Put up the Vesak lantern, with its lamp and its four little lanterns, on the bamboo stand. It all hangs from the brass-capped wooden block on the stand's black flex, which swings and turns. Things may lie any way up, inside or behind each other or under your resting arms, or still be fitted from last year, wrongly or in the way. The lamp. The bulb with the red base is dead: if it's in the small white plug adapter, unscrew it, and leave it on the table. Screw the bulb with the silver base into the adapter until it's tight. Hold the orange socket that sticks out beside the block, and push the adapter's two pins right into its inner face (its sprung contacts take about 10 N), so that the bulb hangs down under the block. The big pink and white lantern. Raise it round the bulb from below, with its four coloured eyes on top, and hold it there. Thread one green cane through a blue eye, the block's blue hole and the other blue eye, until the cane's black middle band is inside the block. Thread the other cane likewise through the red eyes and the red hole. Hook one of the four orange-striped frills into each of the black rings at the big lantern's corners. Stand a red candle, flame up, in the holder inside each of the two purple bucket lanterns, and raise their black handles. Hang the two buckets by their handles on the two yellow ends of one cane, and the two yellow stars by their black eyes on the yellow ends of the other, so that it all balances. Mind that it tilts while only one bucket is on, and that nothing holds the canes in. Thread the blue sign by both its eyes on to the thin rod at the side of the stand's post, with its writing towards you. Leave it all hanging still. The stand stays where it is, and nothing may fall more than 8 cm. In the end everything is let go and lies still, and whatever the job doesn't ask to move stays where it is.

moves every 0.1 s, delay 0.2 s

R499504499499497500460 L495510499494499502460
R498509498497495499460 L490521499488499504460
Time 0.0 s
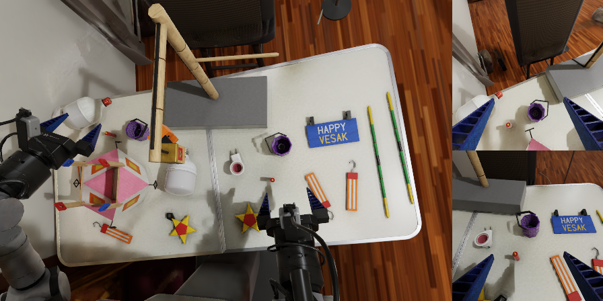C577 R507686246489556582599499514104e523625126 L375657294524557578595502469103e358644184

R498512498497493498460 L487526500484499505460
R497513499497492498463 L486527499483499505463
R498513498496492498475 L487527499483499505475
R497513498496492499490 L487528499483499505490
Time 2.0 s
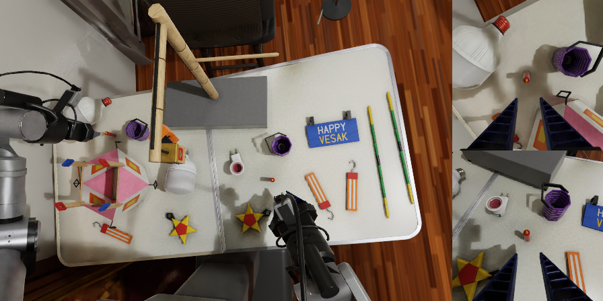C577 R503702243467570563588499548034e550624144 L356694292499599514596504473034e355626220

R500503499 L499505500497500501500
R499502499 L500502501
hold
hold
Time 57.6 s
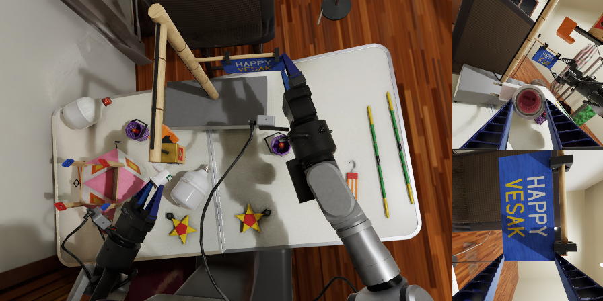C577 R505659323465510593502401512074e549638194 L425664252545500589573442464046e377632132

R497499500
hold
hold
hold
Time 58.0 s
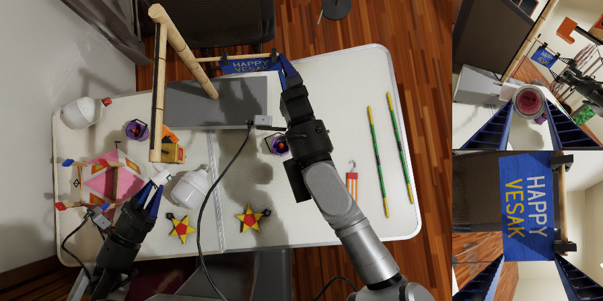C577 R504659323465510593502401512074e549637194 L425664252545500589573442464046e377632132

R500500500500500500514
R500501500500500500508
R500502500500500500506
R500503500
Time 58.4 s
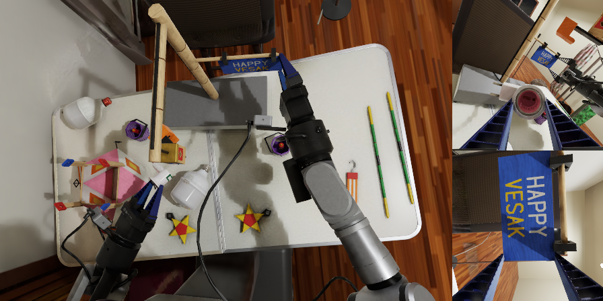C577 R504659323465510593502401511082e548638194 L425664252545500589573442464046e377632132

R506503499
R513503499
R517505500
R517508501
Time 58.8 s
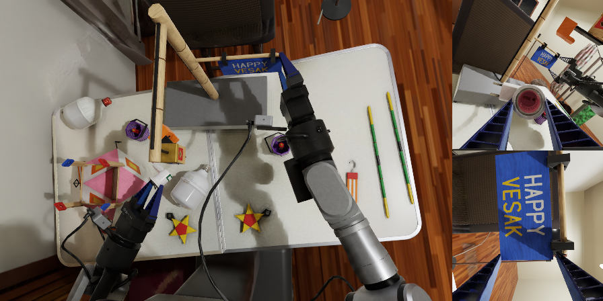C577 R505659322464510593502401511081e547639193 L425664252545500589573442464046e377632132

R511512502
R506516504
R499512503
R495507501
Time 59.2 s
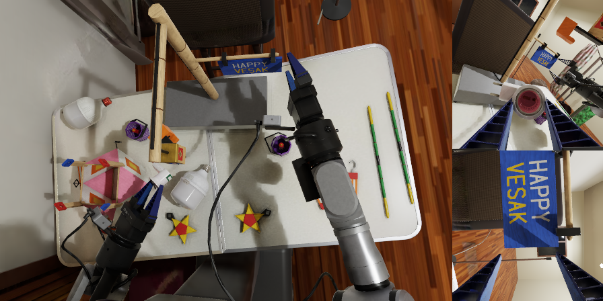C577 R508662323464509593502401511081e542643191 L425664252545500589573442464046e377632132

R490502500
R488502499
R492500500
R494501500
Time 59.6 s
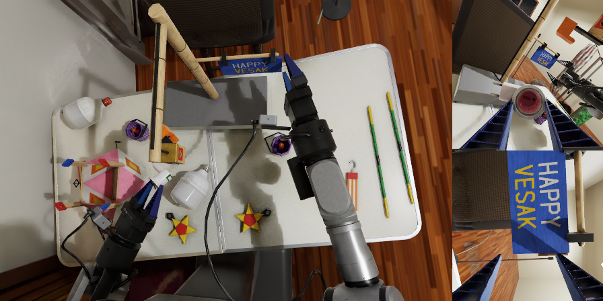C577 R505663324465510593502401511081e540644192 L425664252545500589573442464046e377632132

R493500500
R492501499
R495501499
R496501499
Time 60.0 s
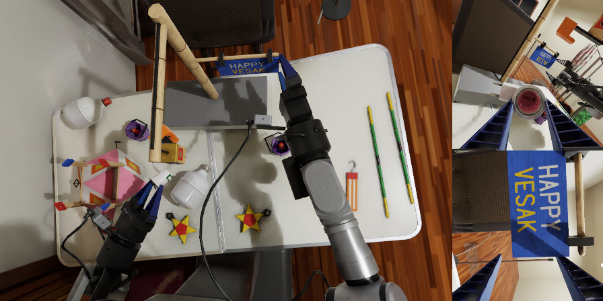C577 R503663324465510593502401511081e540644193 L425664252545500589573442464046e377632132

R494501500
R493500500
R494500500
R496501499
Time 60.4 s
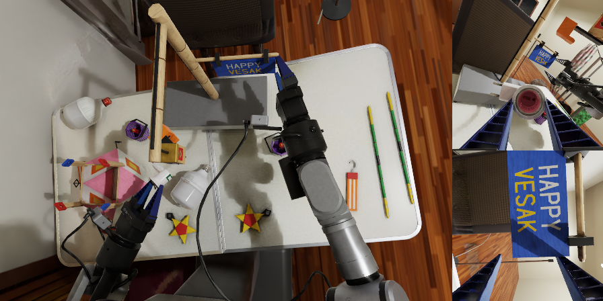C577 R501663324465510593502401511081e541643193 L425664252545500589573442464046e377632132

R498501499
hold
hold
hold
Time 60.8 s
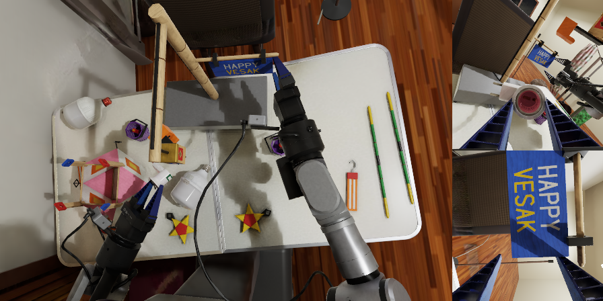C577 R500663324465510593502401511081e541643192 L425664252545500589573442464046e377632132

R509502498
R519502497
R525500485
R524500473
R514499477
R511497477499501501460
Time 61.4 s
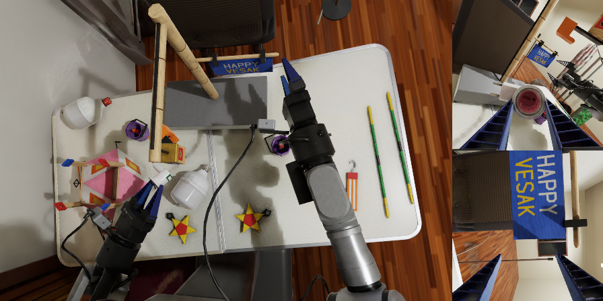C577 R507663318465510593502401511081e542643187 L425664252545500589573442464046e377632132

R512495472498502503460
R504498478493504509460
R496500490490507513460
R484508492487507508464
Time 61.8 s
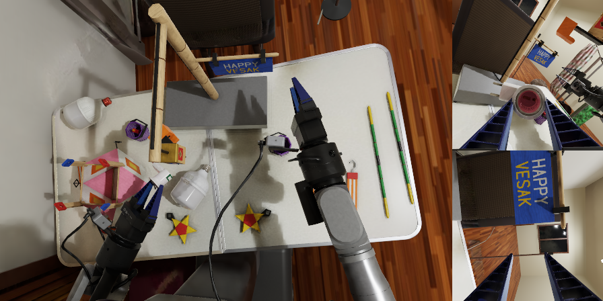C577 R512662309469512594510402516036e549639181 L425664252545500589573442464046e377632132

R478517490485508505481
R474522488485508501500
R473524488485508499500
R480516492490505500500
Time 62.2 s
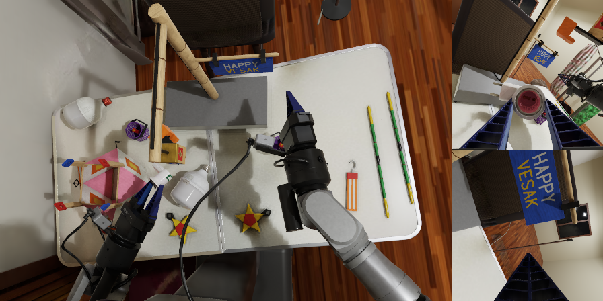C577 R506668306480529594521408533000e557631189 L425664252545500589573442464046e377632132

R482516491492505499500
R483524487489508497500
R480521487490506498500
R483520488491506498500
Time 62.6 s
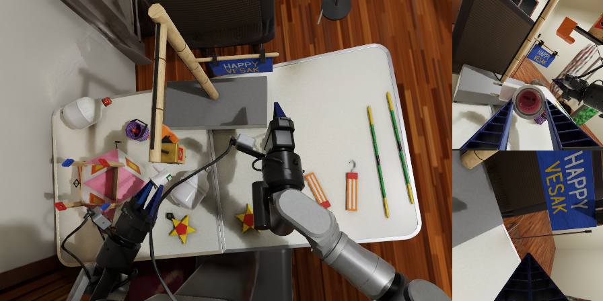C577 R499677301490544589523414545000e551635195 L425664252545500589573442464046e377632132

R485526486490508496500
R484526486490507496500
R489526483491507496500
R493528480491508496500
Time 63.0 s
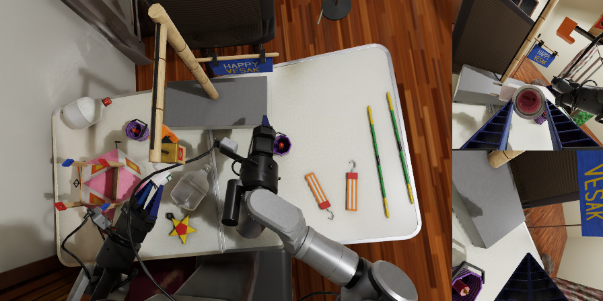C577 R491688295502557582525420555000e538643199 L425664252545500589573442464046e377632132

R493531477490508495500
R497519487494505497500
R500517486495504497500
R503520481494506496500
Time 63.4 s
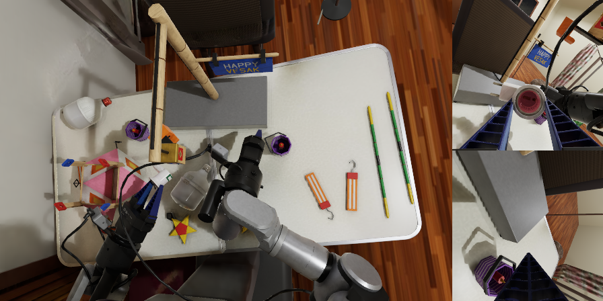C577 R488696288511565575526425561000e530647199 L425664252545500589573442464046e377632132

R501523478493506496500
R502518482494505497500
R502512488496503498500
R502510491497502498500
